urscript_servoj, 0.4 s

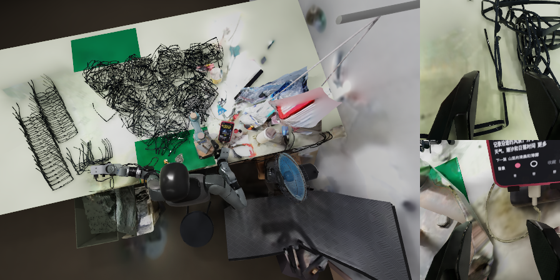R joints 34 -33 -3 -47 60 20 -21, 183 -208 60, 81 0 -58, -22 -93 -30, 44. L joints -46 29 75 12 10 47 17, 182 544 87, 13 86 -49, 99 -12 5, 35. Camera 77 -130 1133, 16 -3 -99, -18 -98 0
servoj([0.5849, -0.5838, -0.0437, -0.8153, 1.0492, 0.3497, -0.3585]) # right
rq_move(119) # right
servoj([-0.8017, 0.4976, 1.3041, 0.2056, 0.1737, 0.8149, 0.2945]) # left
rq_move(147) # left

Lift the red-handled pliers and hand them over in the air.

servoj([0.5598, -0.5024, -0.1259, -0.8201, 1.1721, 0.3687, -0.6754]) # right
rq_move(117) # right
rq_move(145) # left
